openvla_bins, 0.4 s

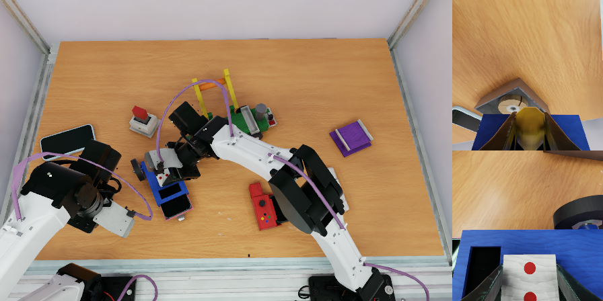R -162 69 850, -68 55 49, -42 -84 36, 36. L -298 134 737, -23 30 93, -40 84 -37, 20. Camera 863, 1 -40 -92

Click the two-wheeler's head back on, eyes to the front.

127 130 128 124 127 128 88 162 136 116 128 140 154 16
